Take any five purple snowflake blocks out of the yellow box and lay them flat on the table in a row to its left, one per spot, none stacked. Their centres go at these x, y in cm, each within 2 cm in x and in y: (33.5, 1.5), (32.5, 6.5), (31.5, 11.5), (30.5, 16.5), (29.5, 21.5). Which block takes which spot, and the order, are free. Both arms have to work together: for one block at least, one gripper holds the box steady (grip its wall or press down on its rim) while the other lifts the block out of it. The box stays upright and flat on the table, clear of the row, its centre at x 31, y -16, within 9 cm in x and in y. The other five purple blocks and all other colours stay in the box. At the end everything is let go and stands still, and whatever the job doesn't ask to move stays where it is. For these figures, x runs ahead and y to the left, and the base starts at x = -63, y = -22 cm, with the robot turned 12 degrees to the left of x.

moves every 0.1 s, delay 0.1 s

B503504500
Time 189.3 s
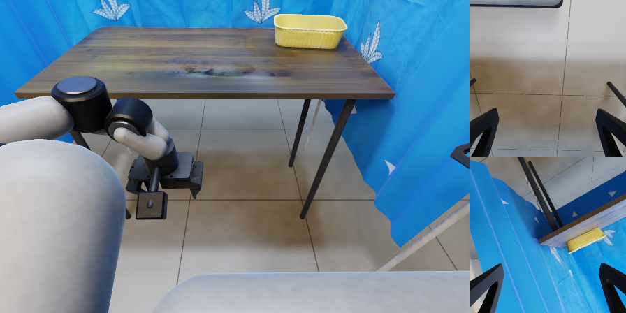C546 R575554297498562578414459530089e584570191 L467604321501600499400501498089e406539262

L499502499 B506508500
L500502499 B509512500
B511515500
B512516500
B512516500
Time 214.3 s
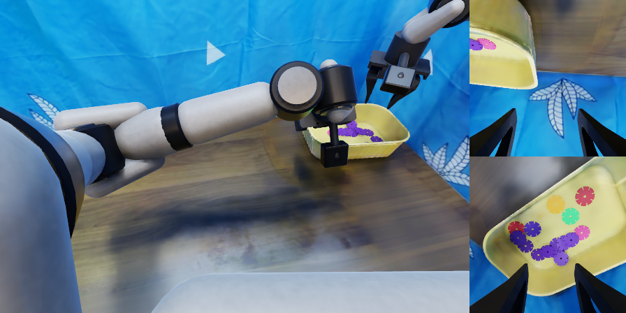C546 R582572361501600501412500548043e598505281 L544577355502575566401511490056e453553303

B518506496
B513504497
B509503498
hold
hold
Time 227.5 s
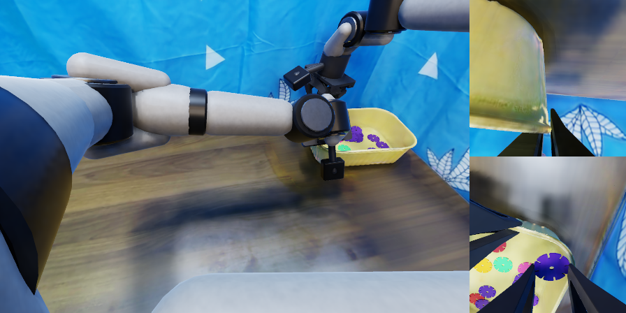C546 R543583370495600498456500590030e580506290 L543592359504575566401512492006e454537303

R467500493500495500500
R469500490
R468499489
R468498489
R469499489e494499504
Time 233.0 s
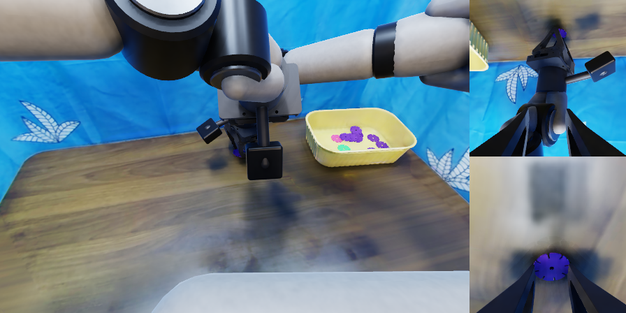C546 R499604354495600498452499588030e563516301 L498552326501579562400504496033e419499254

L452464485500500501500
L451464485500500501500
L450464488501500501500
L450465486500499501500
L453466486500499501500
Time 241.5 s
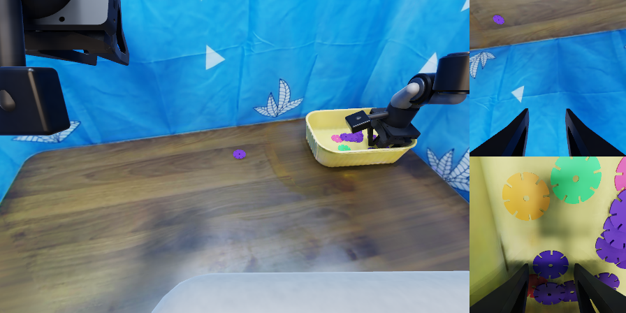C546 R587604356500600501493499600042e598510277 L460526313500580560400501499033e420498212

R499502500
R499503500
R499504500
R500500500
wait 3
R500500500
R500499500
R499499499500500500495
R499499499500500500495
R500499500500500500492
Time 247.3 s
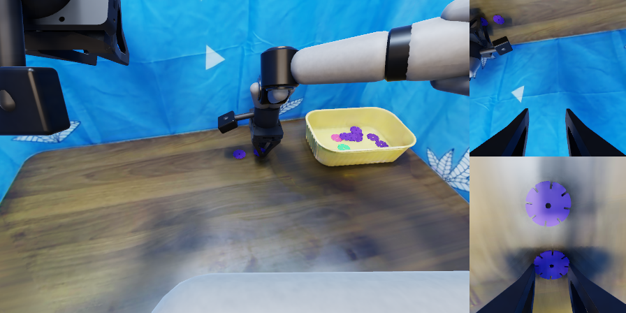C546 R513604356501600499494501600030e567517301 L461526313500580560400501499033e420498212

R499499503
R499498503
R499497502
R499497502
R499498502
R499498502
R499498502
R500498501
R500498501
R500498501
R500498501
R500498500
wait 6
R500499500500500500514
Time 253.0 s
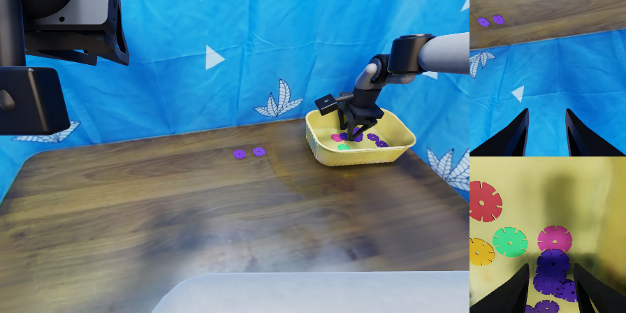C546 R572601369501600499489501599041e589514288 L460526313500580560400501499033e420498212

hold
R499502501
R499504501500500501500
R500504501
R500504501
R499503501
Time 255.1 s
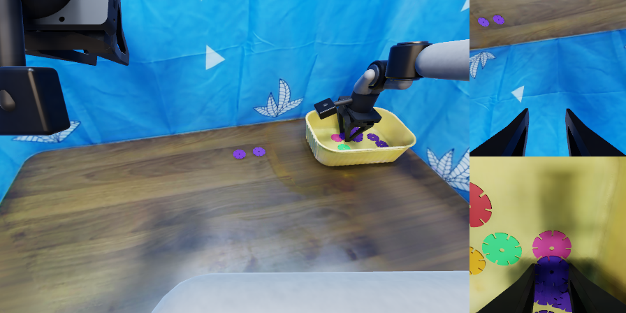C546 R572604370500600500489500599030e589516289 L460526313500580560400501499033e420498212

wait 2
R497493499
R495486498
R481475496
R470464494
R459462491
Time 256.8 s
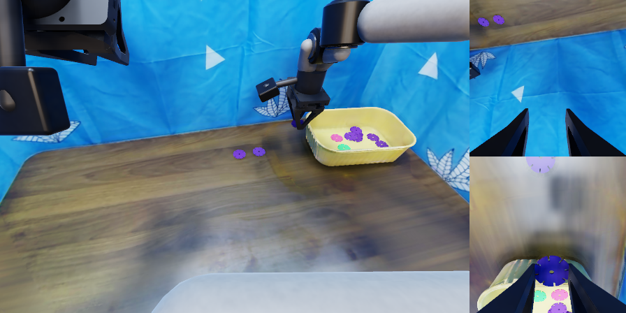C546 R533587361501600501490499599030e578506291 L460526313500580560400501499033e420498212

R467510493
R467510492
R466509492
R467509492
R466509492
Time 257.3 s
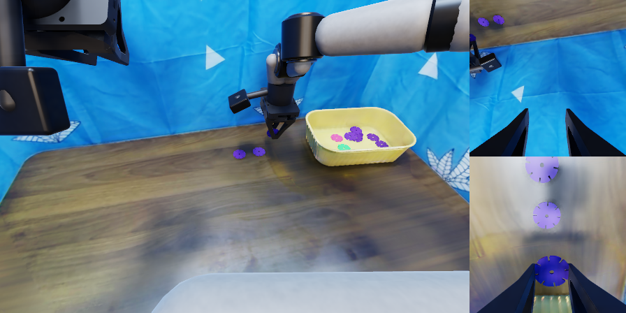C546 R518592358501600501489499599030e571509296 L461526313500580560400501499033e420498212

R467509493
R468509494
R469510493e482514511
R468510492e481515511
R469510494
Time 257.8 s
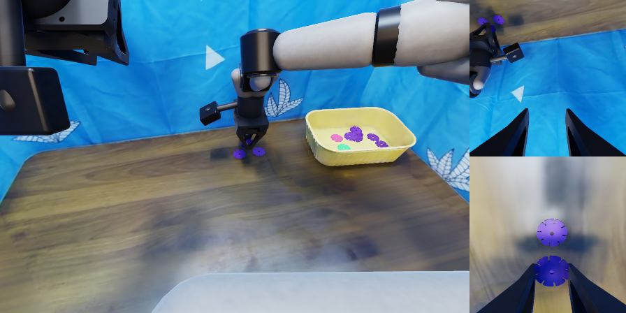C546 R500598353500600500489500599030e561515302 L461526313500580560400501499033e420498212

R480505497
R484503498
R485503499
R486505499
R485503497
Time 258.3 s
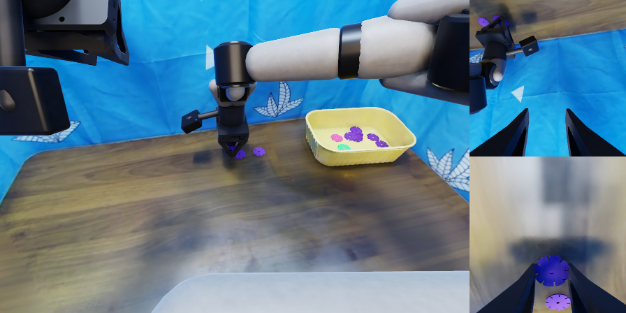C546 R492601351500600500489500599030e555519304 L461526313500580560400501499033e420498212

R490503499
R493503500
R495503500
R495502500
R496501501
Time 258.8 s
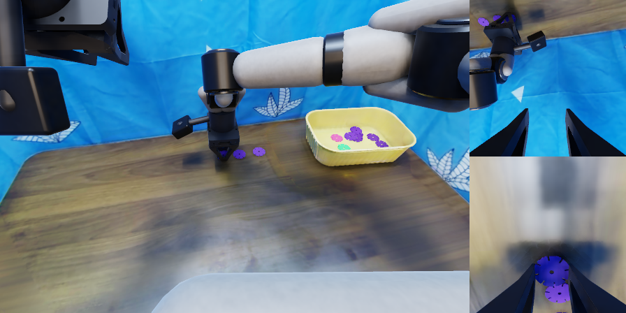C546 R488603350500600500488500599030e552521305 L461526313500580560400501499033e420498212

R497501501
R498502501
R499503502
R500502502
hold
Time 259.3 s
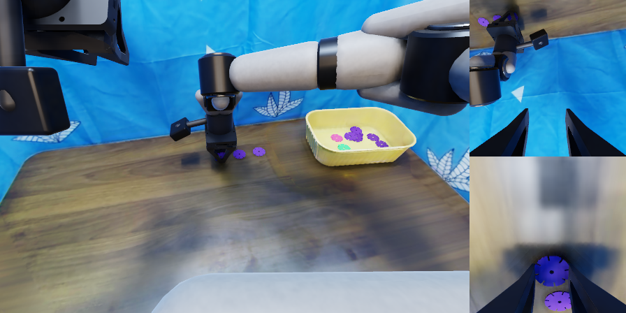C546 R487605350500600500489500599030e551522305 L461526313500580560400501499033e420498212

hold
hold
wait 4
R500499500500500500514
R500499500500500500513
R500499500500500500510
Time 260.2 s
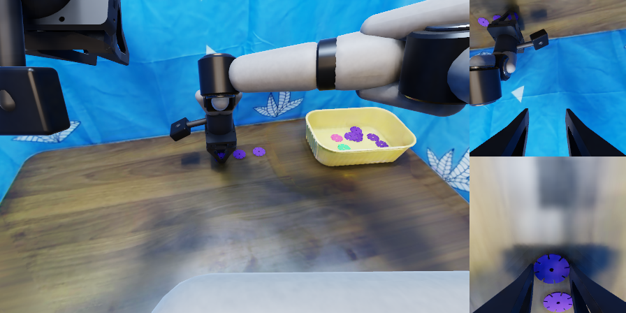C546 R487605350500600500489500599037e551523305 L461526313500580560400501499033e420498212

hold
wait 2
R503493500
R506487501
R520477503
R532468507
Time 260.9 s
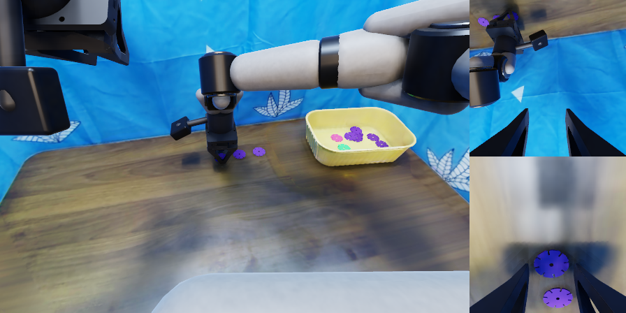C546 R489602351500600501488499599042e554520304 L460526313500580560400501499033e420498212

R544464510499502500500
R548465510
R550465509500502500500
R550466509
R544472507
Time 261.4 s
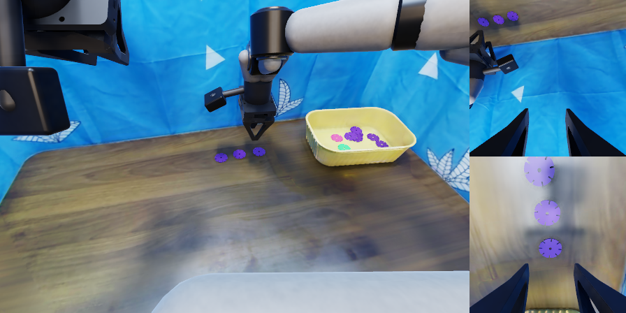C546 R509587356500600501490499599042e566509298 L461526313500580560400501499033e420498212

R539478506499501499500
R528485503
R527489503
R530493504499501500500
R535496504
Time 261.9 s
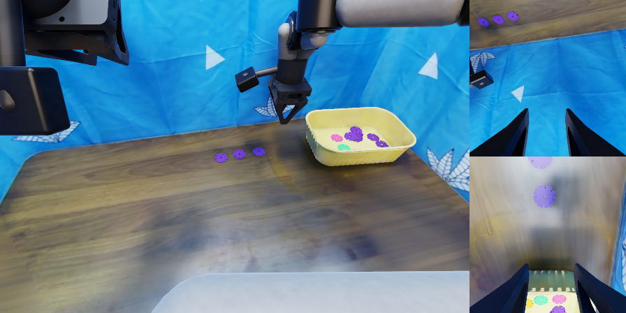C546 R526579359500600501490499600042e576503291 L460526313500580560400501499033e420498212

R536497505
R534498504499502500500
R534499504
R533503504
R532508503
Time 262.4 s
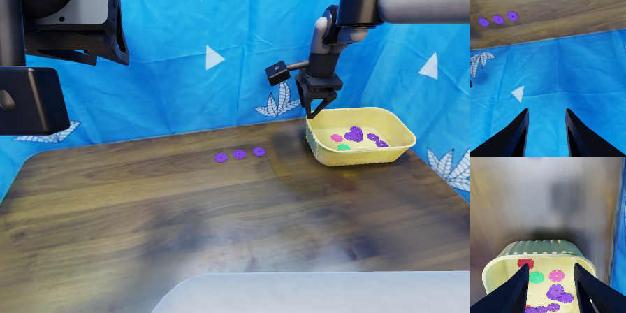C546 R540578363500600502492498600042e582503287 L460526313500580560400501499033e420498212

R530513502498502499500
R530514502
R529515502
R529516503
R530516504500502500500
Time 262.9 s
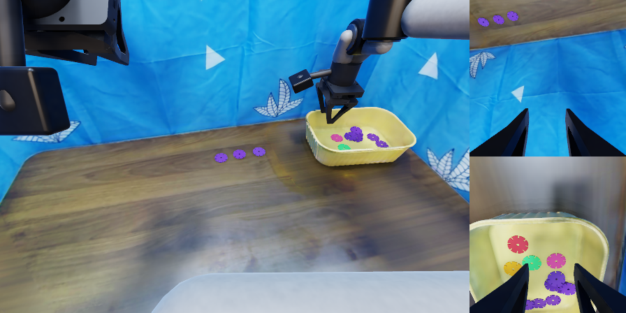C546 R555586366501600501493499600042e586507286 L460526313500580560400501499033e420498212

R529516504
R529515504
R527514504
R518509502
R514507501499501500500
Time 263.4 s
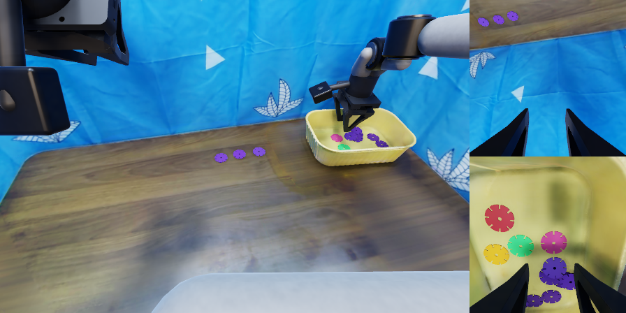C546 R567593368501600500495500600042e589511286 L460526313500580560400501499033e420498212

R513506502
R514507502e506507500
R510506501e506506499
R509505499
R506505498
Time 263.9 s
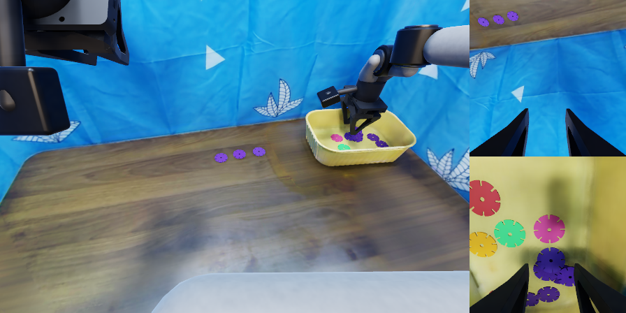C546 R573597370501600500496500600042e591514287 L460526313500580560400501499033e420498212

R506503499500501501500
R505502500
R505502500
R503501501
R502501501
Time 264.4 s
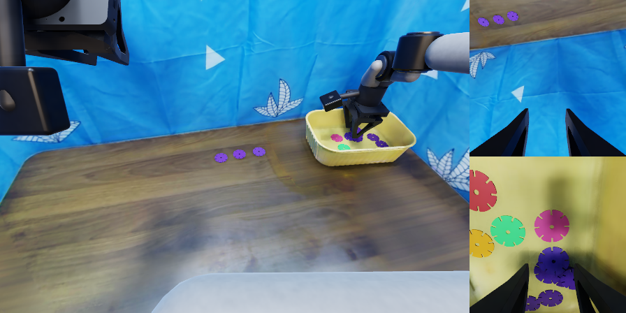C546 R575599370501600500496500600042e591515287 L460526313500580560400501499033e420498212

R502502500
hold
hold
hold
hold
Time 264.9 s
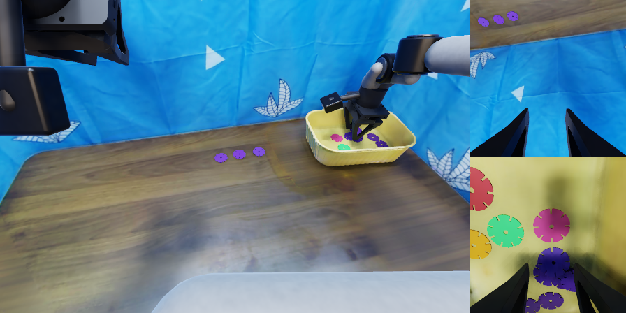C546 R575600370501600500497500600042e592516287 L460526313500580560400501499033e420498212

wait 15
R499501501
R498502502
R497504502
R498505501
R497505500
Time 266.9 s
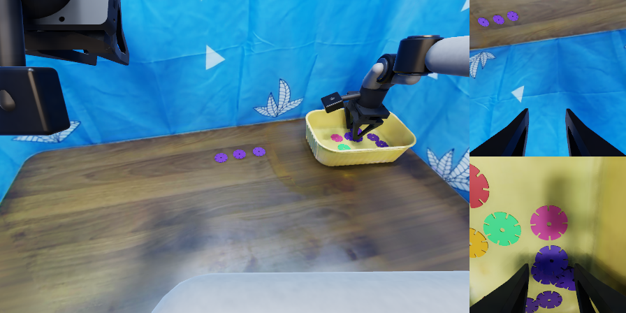C546 R576601370501600501497499600042e592516287 L460526313500580560400501499033e420498212

R498505500
R499506500
R499505500
R499504500
R498504500
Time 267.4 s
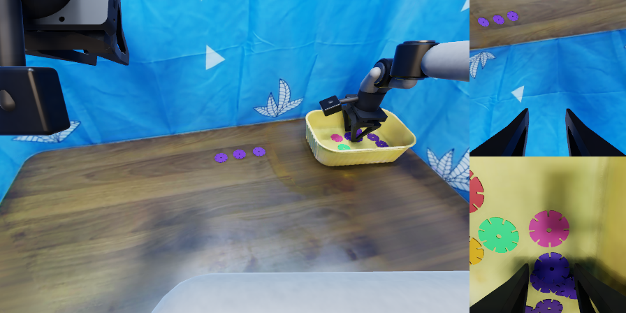C546 R576603370501600500497500600042e591517288 L460526313500580560400501499033e420498212

R498504500
R498504499
R499503500
R499503500
R499504500
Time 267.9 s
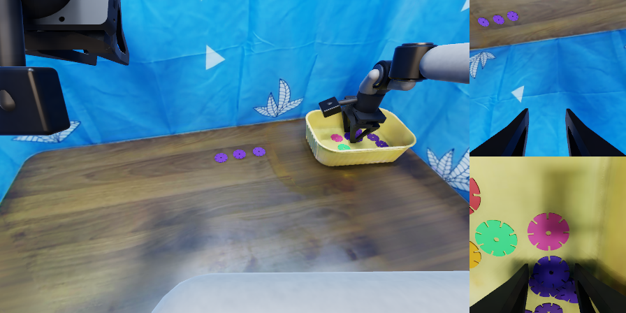C546 R576604371501600501497499600042e591518288 L460526313500580560400501499033e420498212

R500500500
hold
hold
hold
R499500499
R499499499
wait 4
R497499500
R495499500
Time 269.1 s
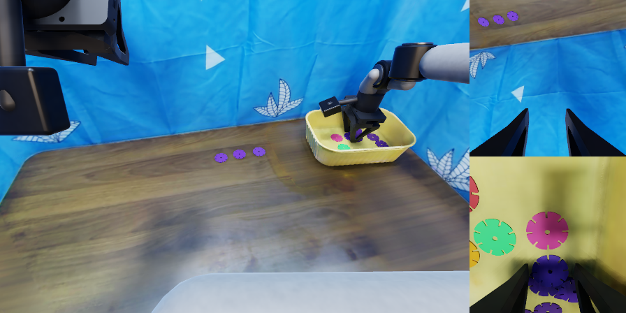C546 R576604371501600501497499600042e591518288 L460526313500580560400501499033e420498212

R496499500
R498499500
hold
R499499500501500500495
R499499499501500500495
R500498500501501500492
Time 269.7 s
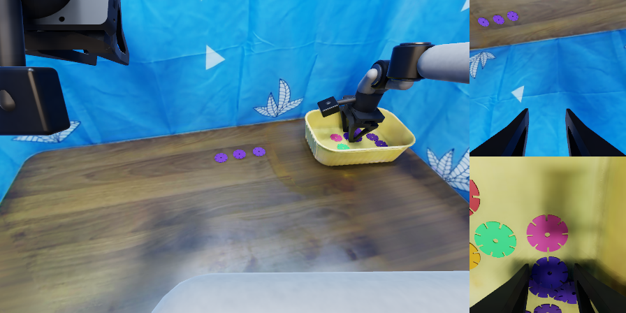C546 R574604371500600501496499600037e591518289 L460526313500580560400501499033e420498212

R501497502501501500492
R501498501501500500492
R501498500500500500492
R501498500500500500492
R500499500500500500495
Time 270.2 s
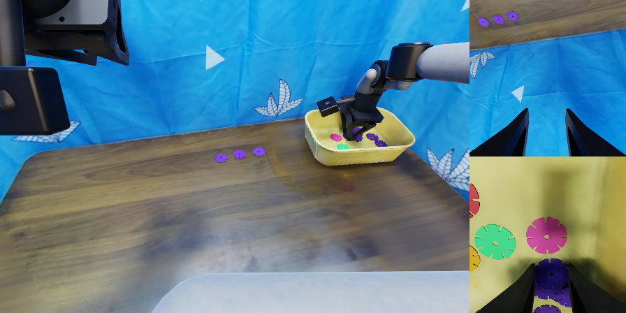C546 R574604371501600501496499600030e591518289 L460526313500580560400501499033e420498212

R500499500500500500495
R500499500500500500506
hold
hold
hold
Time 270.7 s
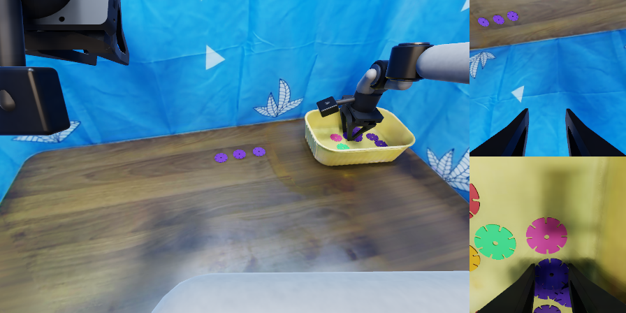C546 R574604371501600501496499600030e591518288 L460526313500580560400501499033e420498212

R497493499
R495486499
R483475497
R474467493
R461464491
R456464491
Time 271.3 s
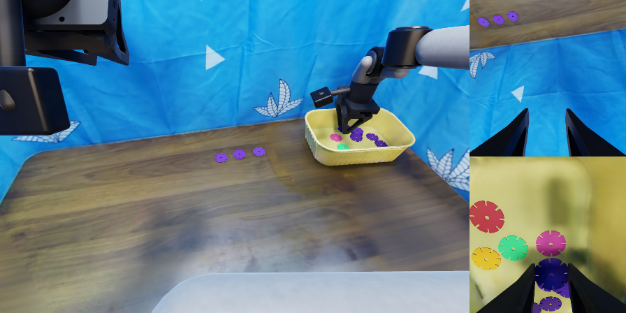C546 R566595369500600502497498600030e590513287 L460526313500580560400501499033e420498212

R453467490
R451469489
R457477490
R462484491
R476492493
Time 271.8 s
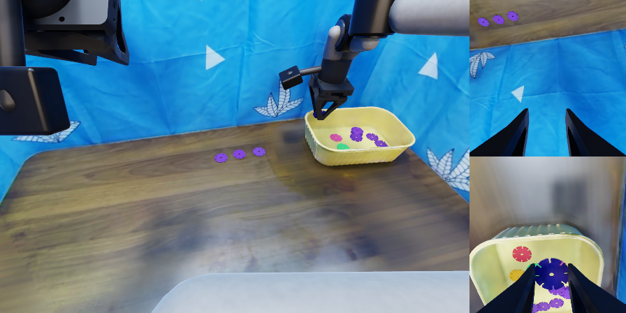C546 R545582364501600502497498600030e584506288 L460526313500580560400501499033e420498212

R477499494
R474504494
R468507494
R465508493
R467509493
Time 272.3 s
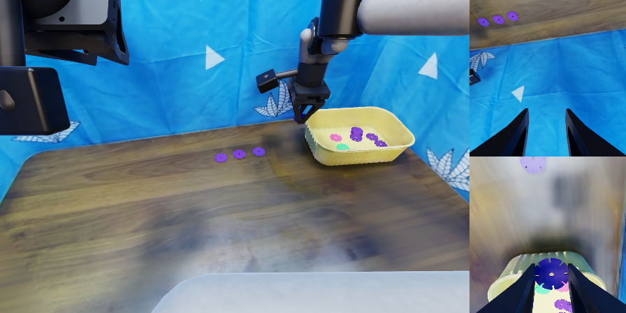C546 R531583361501600502497499600030e578506292 L460526313500580560400501499033e420498212

R469509493
R468509493
R467509493
R467510492
R468509493
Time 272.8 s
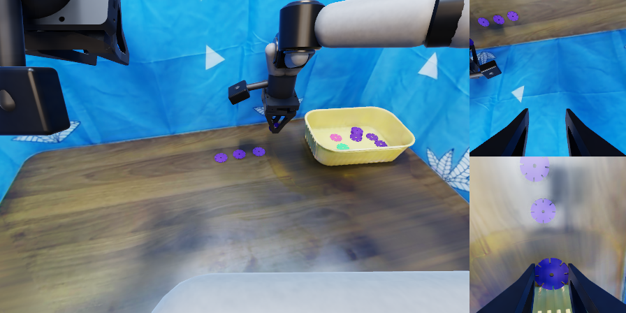C546 R518588358501600501497499600030e571509297 L460526313500580560400501499033e420498212

R468509493
R469509494499500501500
R469510494
R469510494
R469509493
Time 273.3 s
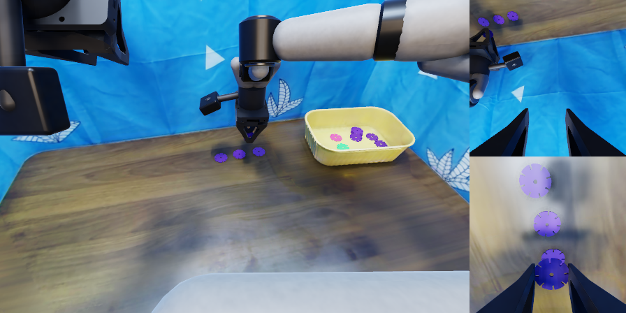C546 R501593354501600501497499600030e561515302 L461526313500580560400501499033e420498212

R468509492
R468509493
R468510493
R469509493
R470508494
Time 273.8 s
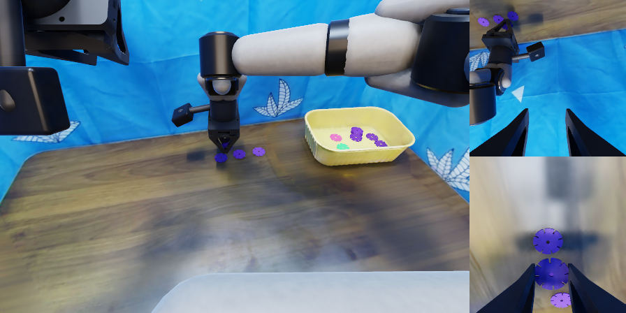C546 R486598350500600500497500600030e551520305 L461526313500580560400501499033e420498212

R480504497
R484504498
R485504498
R487504499
R486503497
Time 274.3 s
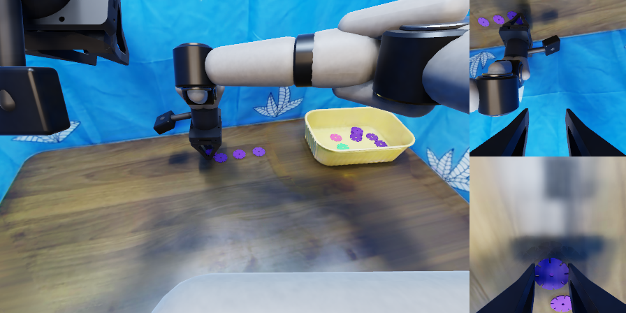C546 R478601348500600500497500600030e543524306 L461526313500580560400501499033e420498212

R490503499
R493504500
R495503501
R496503501
R496502501
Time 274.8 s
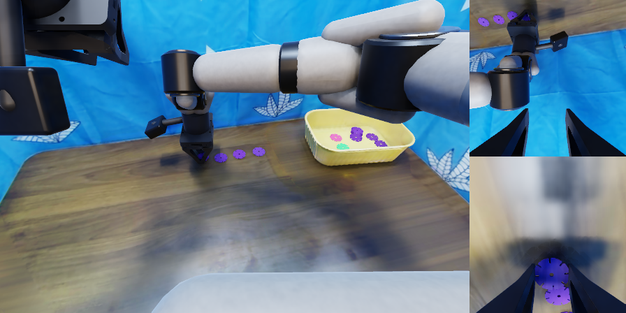C546 R474603348500600500496500600030e540525306 L461526313500580560400501499033e420498212

R497502501
R498502501
R500504501
R501503501
R500500501
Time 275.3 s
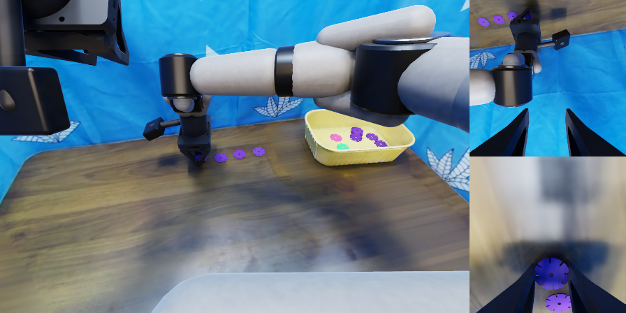C546 R473604347499600500496500600030e539526306 L461526313500580560400501499033e420498212

R500499502
hold
R500499502
hold
hold
hold
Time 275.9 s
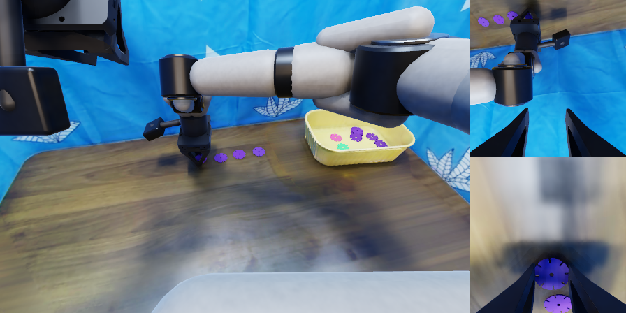C546 R473604348500600500497500600030e539527306 L461526313500580560400501499033e420498212

hold
R500499500500500500514
R500499500500500500513
R500499500500500500509
hold
hold
